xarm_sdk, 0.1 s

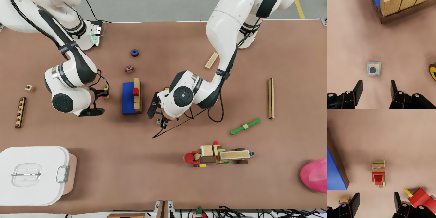R 420 -335 109, -54 -3 -84, 7 -100 -1, 63. L 563 13 75, -8 -20 -98, -95 32 1, 52. Camera 830 28 933, -35 -2 -94, 0 100 -2
right.set_servo_cartesian([420.4, -335.4, 109.4, -179.1, 32.5, 4.5])
right.set_gripper_position(601)
left.set_servo_cartesian([563.5, 13.1, 75.0, 179.2, -12.6, -108.3])
left.set_gripper_position(495)

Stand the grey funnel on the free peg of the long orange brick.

right.set_servo_cartesian([420.4, -335.4, 109.5, -179.2, 32.5, 4.4])
right.set_gripper_position(608)
left.set_servo_cartesian([567.5, 1.5, 78.0, 180.5, -14.8, -109.2])
left.set_gripper_position(486)
